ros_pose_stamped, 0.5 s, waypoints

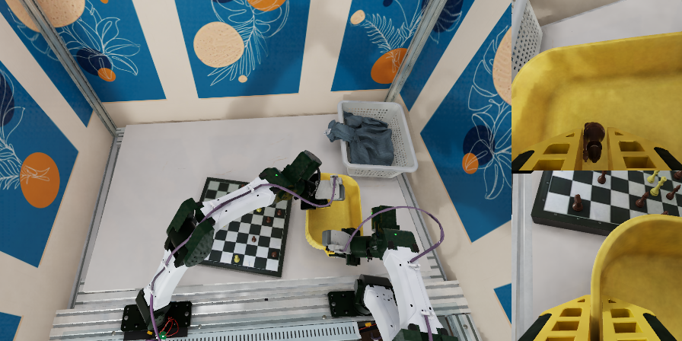R 143 -209 104, 27 70 -67, 96 -15 23, 5. L 278 -225 157, 6 -75 -66, -96 14 -24, 13. Camera -138 4 954, 55 -1 -83, -5 -100 -2
right_pose: {position: {x: 0.1430, y: -0.2094, z: 0.1038}, orientation: {x: -0.663, y: -0.627, z: -0.369, w: 0.176}}
right_gripper: {position: 0.0051}
left_pose: {position: {x: 0.2781, y: -0.2250, z: 0.1565}, orientation: {x: 0.559, y: -0.720, z: 0.345, w: 0.226}}
left_gripper: {position: 0.0129}

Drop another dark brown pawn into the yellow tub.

right_pose: {position: {x: 0.1431, y: -0.2094, z: 0.1039}, orientation: {x: -0.663, y: -0.627, z: -0.369, w: 0.176}}
right_gripper: {position: 0.0000}
left_pose: {position: {x: 0.2792, y: -0.2378, z: 0.1446}, orientation: {x: 0.567, y: -0.713, z: 0.349, w: 0.221}}
left_gripper: {position: 0.0000}
